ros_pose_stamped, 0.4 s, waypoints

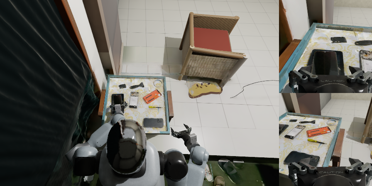R 295 -315 169, 78 23 -58, 27 -96 -2, 101. L 545 150 41, 81 13 -58, 16 -99 0, 100. Camera -92 -42 1332, 49 1 -87, 2 -100 0
right_pose: {position: {x: 0.2954, y: -0.3145, z: 0.1693}, orientation: {x: -0.882, y: -0.117, z: -0.451, w: 0.073}}
right_gripper: {position: 0.1010}
left_pose: {position: {x: 0.5450, y: 0.1496, z: 0.0407}, orientation: {x: -0.885, y: -0.072, z: -0.459, w: 0.038}}
left_gripper: {position: 0.1003}

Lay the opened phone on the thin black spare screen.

left_pose: {position: {x: 0.5710, y: 0.0217, z: 0.0367}, orientation: {x: -0.885, y: 0.032, z: -0.464, w: -0.016}}
left_gripper: {position: 0.1005}
